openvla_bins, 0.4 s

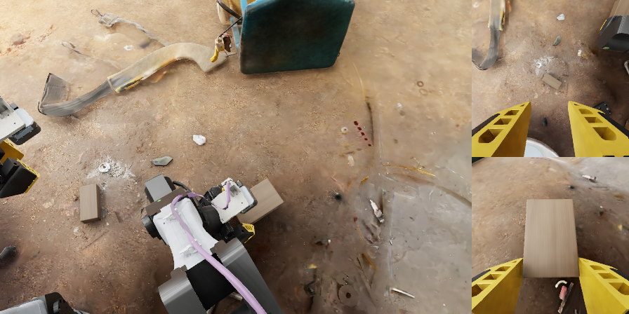R 9 124 716, 67 -2 74, 50 76 -42, 69. L -361 15 551, 30 15 94, 71 62 -32, 48. Camera 744, 0 -45 -89

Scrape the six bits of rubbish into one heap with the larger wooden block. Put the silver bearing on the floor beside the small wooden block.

108 91 147 128 104 79 77 128 128 128 128 128 128 133
